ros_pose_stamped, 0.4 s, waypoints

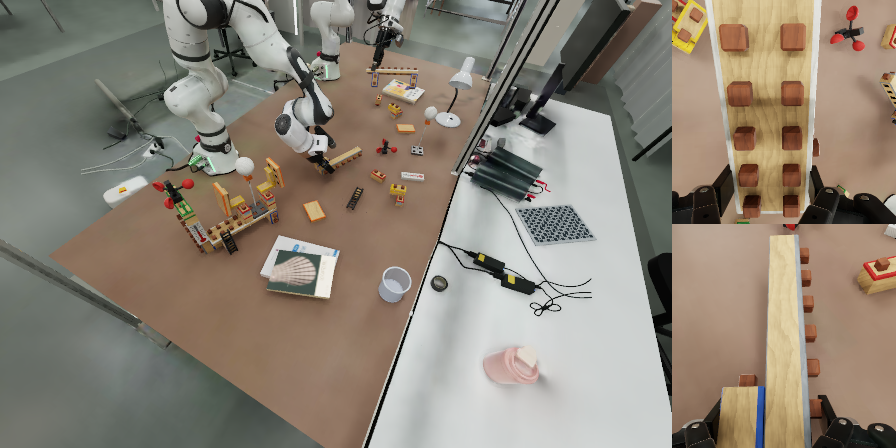R 448 -339 44, 26 52 -81, 89 -45 0, 76. L 405 228 241, -1 -52 -86, 13 -85 51, 64. Camera 865 -1173 860, -23 55 -80, 89 46 6
right_pose: {position: {x: 0.4476, y: -0.3393, z: 0.0440}, orientation: {x: -0.811, y: -0.498, z: -0.261, w: 0.162}}
right_gripper: {position: 0.0757}
left_pose: {position: {x: 0.4053, y: 0.2275, z: 0.2406}, orientation: {x: 0.961, y: 0.063, z: -0.021, w: 0.267}}
left_gripper: {position: 0.0638}

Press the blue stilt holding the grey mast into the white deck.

right_pose: {position: {x: 0.4420, y: -0.3397, z: 0.0537}, orientation: {x: -0.806, y: -0.503, z: -0.264, w: 0.167}}
right_gripper: {position: 0.0352}
left_pose: {position: {x: 0.4051, y: 0.2275, z: 0.2405}, orientation: {x: 0.961, y: 0.063, z: -0.021, w: 0.267}}
left_gripper: {position: 0.0240}
